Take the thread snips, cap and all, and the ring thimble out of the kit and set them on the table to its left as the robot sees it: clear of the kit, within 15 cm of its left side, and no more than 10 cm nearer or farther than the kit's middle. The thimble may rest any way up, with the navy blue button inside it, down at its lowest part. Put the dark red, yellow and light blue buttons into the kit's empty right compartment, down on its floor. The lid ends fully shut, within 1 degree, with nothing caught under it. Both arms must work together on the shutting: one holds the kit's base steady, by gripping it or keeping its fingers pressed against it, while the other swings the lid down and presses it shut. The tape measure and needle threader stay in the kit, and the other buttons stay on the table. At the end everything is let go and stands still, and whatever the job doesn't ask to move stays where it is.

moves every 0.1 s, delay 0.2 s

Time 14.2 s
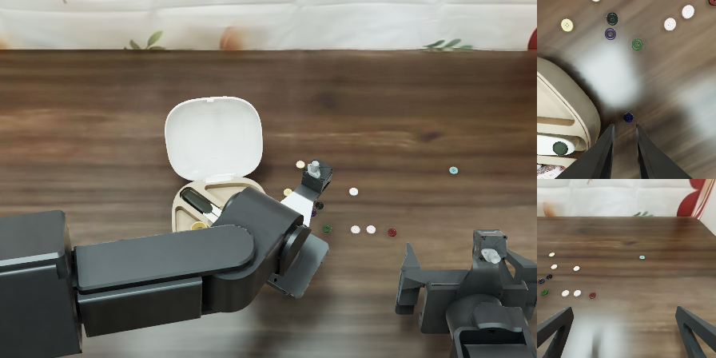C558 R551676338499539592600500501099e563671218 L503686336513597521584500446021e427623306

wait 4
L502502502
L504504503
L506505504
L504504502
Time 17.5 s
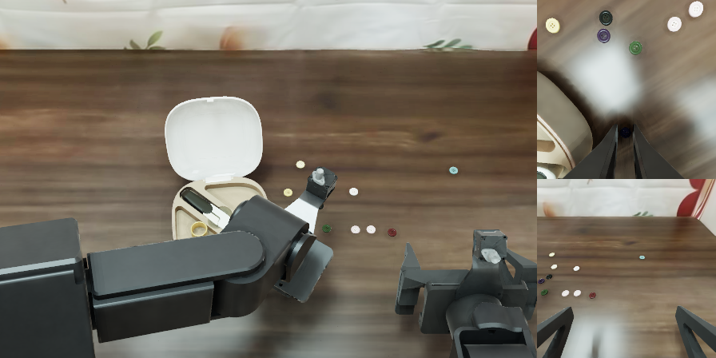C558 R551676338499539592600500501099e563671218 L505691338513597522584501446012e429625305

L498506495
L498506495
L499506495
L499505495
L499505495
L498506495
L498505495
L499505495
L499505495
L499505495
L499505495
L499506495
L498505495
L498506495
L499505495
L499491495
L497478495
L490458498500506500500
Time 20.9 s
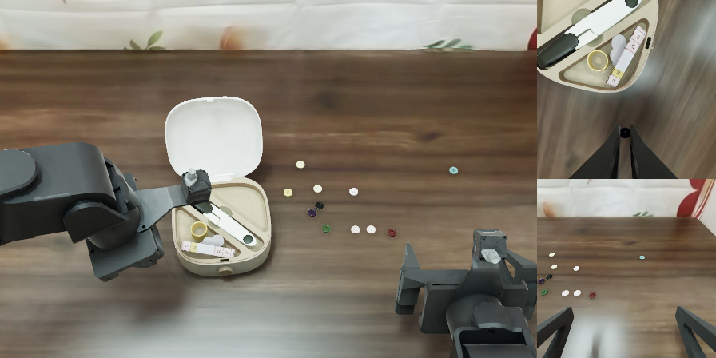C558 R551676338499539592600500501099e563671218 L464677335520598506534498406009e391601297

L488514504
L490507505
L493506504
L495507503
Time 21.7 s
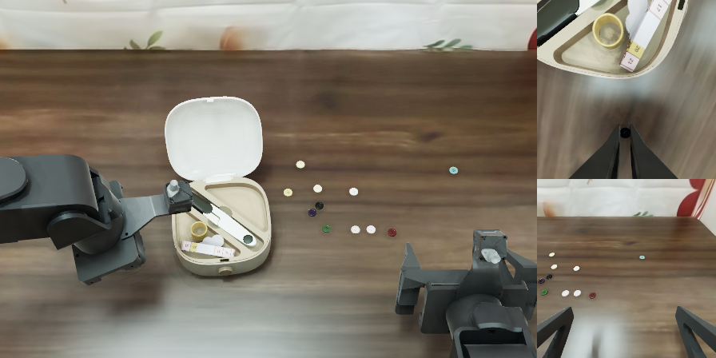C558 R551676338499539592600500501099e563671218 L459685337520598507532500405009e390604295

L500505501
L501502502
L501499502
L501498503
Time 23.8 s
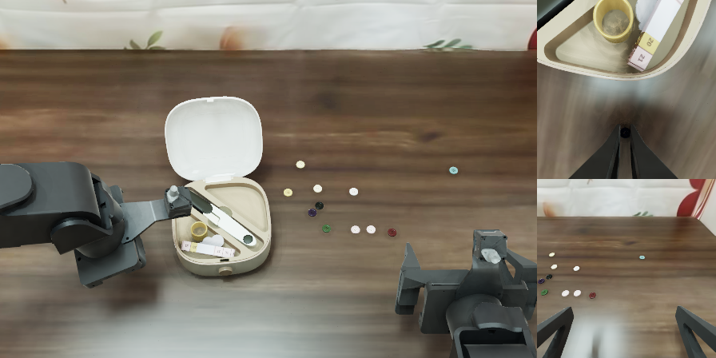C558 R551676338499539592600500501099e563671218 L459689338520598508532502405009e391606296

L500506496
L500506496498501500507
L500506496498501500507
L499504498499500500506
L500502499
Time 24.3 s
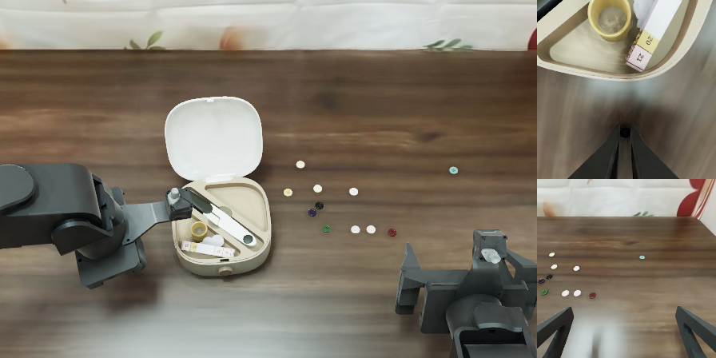C558 R551676338499539592600500501099e563671218 L459690338520598507531501405012e392606296

hold
hold
L500492500
L501484500
L506465503
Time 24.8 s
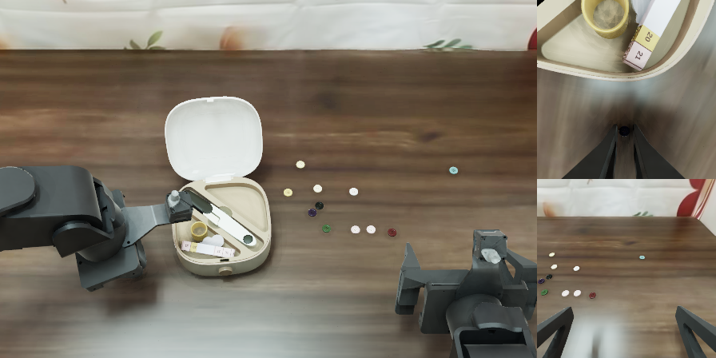C558 R551676338499539592600500501099e563671218 L458690338520598507531500405015e392606296

L512449506
L517441516504507498508
L519445517504512498508
L519466514503516498505e512487512
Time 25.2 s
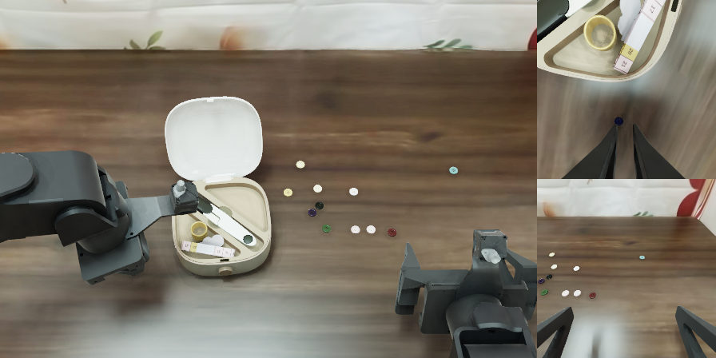C558 R551676338499539592600500501099e563671218 L461681337518598503530498405017e392603297

L522481513503518498500e518495514
L517492516502516499500
L514494516501516500500
L512492519503516501500
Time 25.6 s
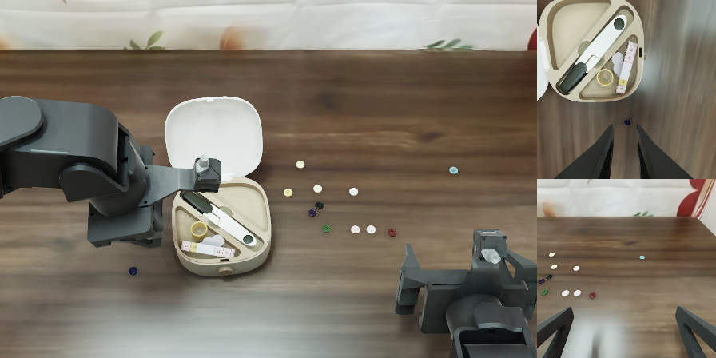C558 R551676338499539592600500501099e563671218 L468671339522598499506498400022e396598301

L513492519503517500500
L513493516502517500500
L513494518502515500500
L514492517502516500500
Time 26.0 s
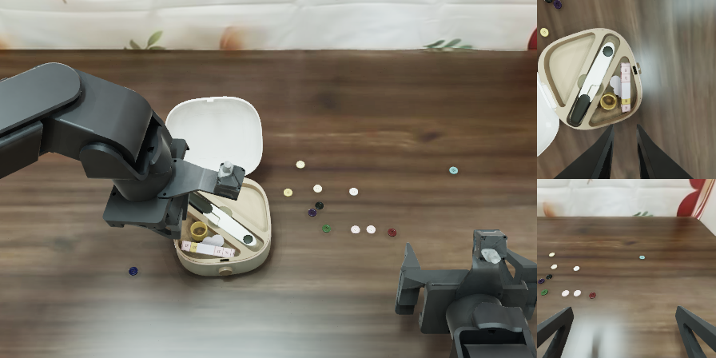C558 R551676338499539592600500501099e563671218 L474671342522597494479498402022e406597307

L514492517502516500500
L516490517502516499500
L517488517502515498500
L517493515501513498500
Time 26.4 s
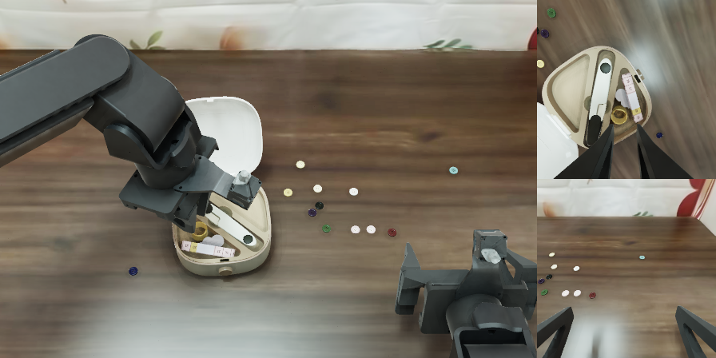C558 R551676338499539592600500501099e563671218 L478673345518598488454498411022e417597312

L515499512501510498500
L513501507500506498500e519487506
L507505500499503499500e512485505
L495505503501502503500
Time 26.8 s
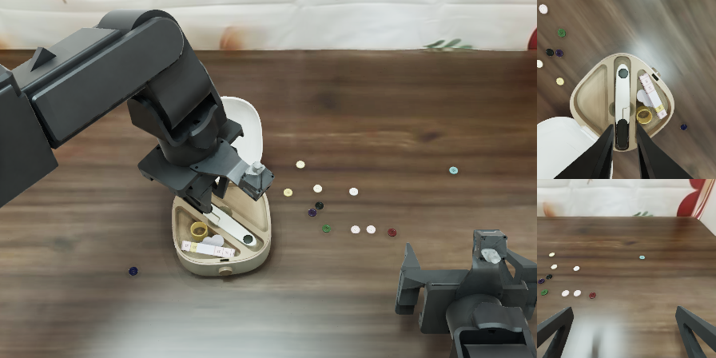C558 R551676338499539592600500501099e563671218 L484672350518597486439500421022e426597314

L497499509
L499499507
L499501505e506487503
L501502504e507487503
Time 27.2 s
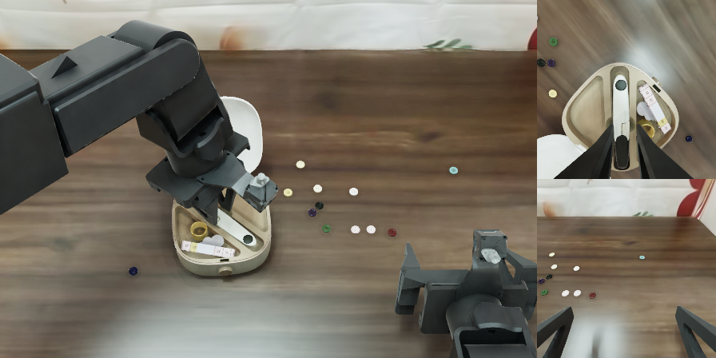C558 R551676338499539592600500501099e563671218 L484676349518597484437499422022e429596315

L497498505502501502500
L500493508
L500491506
L500491506
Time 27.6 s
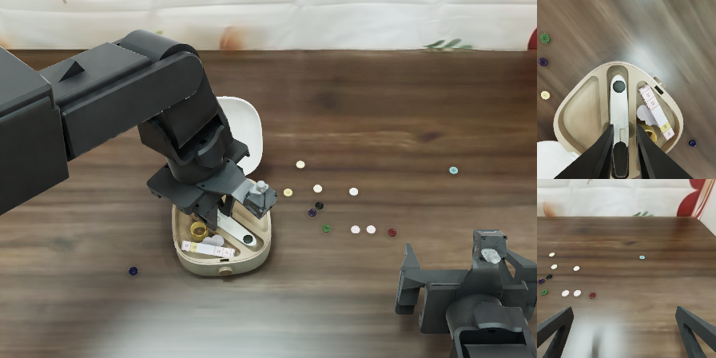C558 R551676338499539592600500501099e563671218 L484679348517597484437498422022e431594316

L500492505
L500493504
L500497502
hold
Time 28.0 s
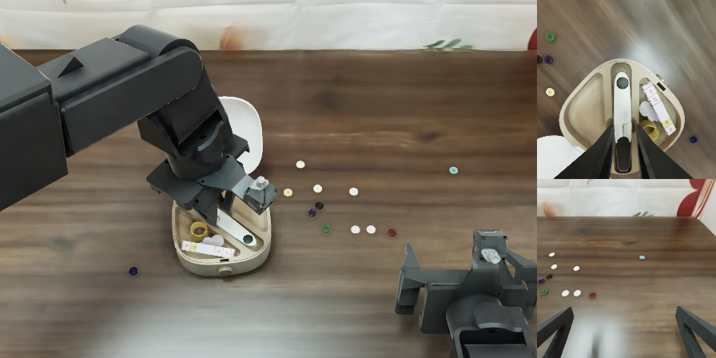C558 R551676338499539592600500501099e563671218 L484678349517597485437499422022e431594316

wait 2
L501500501
L502501502
L501502501
L501503501e507494502
L501504500e507494502
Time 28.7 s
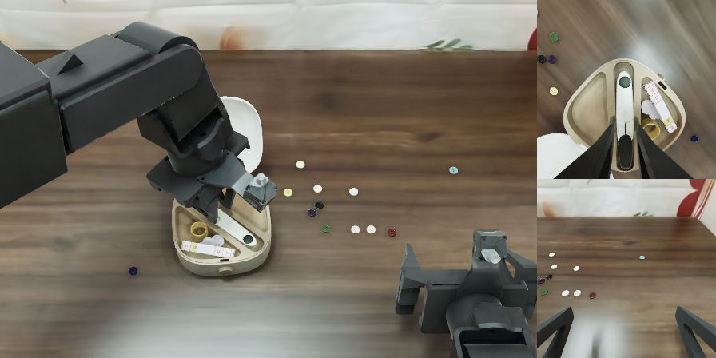C558 R551676338499539592600500501099e563671218 L484677350518597485437500422022e431593316

L498505498
L500505498
L500506496
L500508496
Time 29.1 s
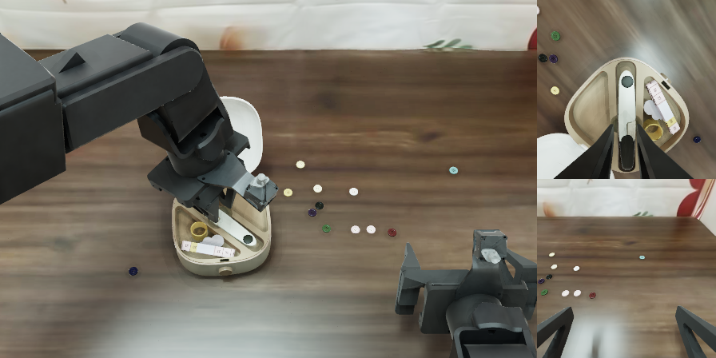C558 R551676338499539592600500501099e563671218 L484678350518597486437501422022e432591316

L499509496e506499501
L499509496e507498501
L499507496
L502504499
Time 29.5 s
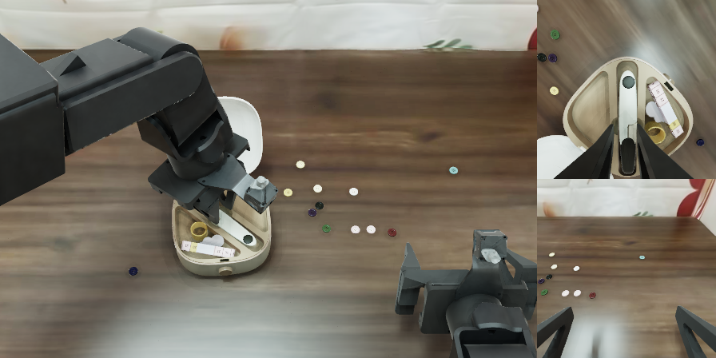C558 R551676338499539592600500501099e563671218 L484680350519597486438501422022e432591316

L502505499
L502505498
L500505499
L500504499
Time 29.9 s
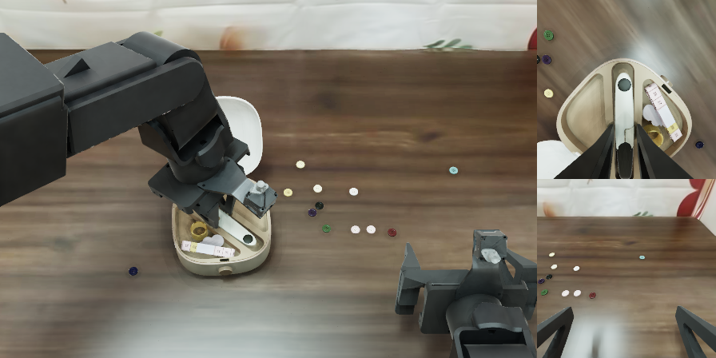C558 R551676338499539592600500501099e563671218 L484680350518597486437501422022e433591316

L499504499
L499504499
L499504499
L500504498
L500503499
L500502499
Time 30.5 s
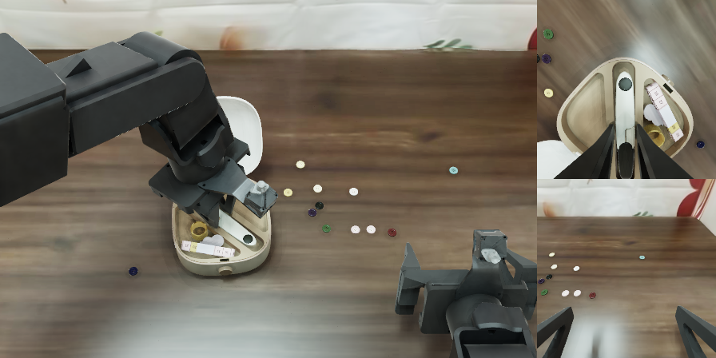C558 R551676338499539592600500501099e563671218 L484680350518597486437501422022e433591317

L500502499
L500502499
hold
L500501499
L500501499
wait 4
L500500500
L501499502
L501497504
L501496505
L501493506
L501491507
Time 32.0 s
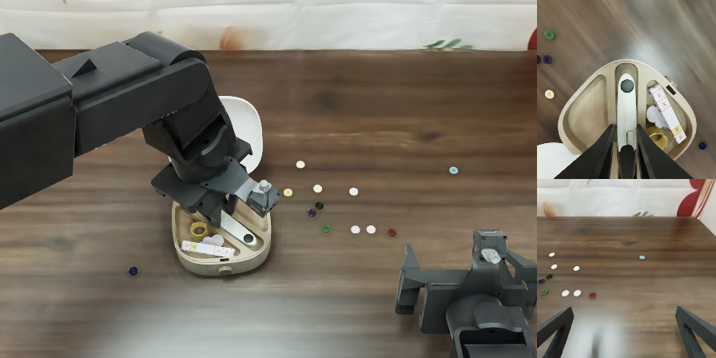C558 R551676338499539592600500501099e563671218 L485681350518597486437500422022e435591317

L499488502
L498485497e492486500
L500482497e492484500
L495482502
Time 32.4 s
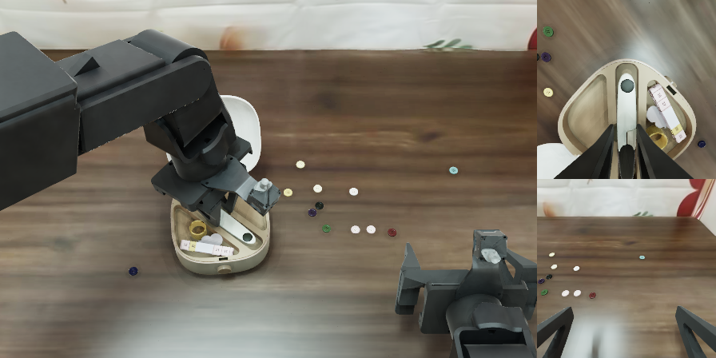C558 R551676338499539592600500501099e563671218 L485681350517597485438499422022e435591317

L496488505
L498494503
L499496502
L499498502
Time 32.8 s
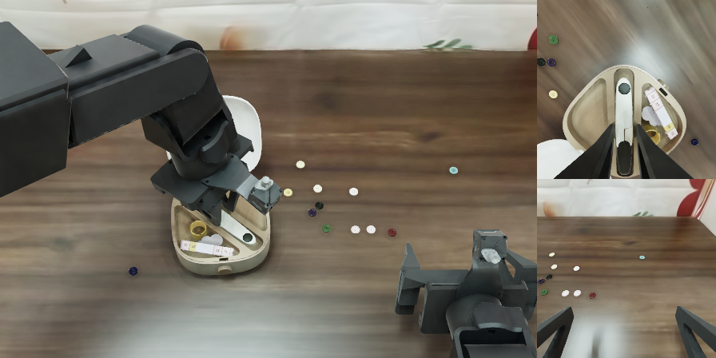C558 R551676338499539592600500501099e563671218 L485678349517597485437499422022e434588317

L499498502
L499496502
L499495501
L499496501
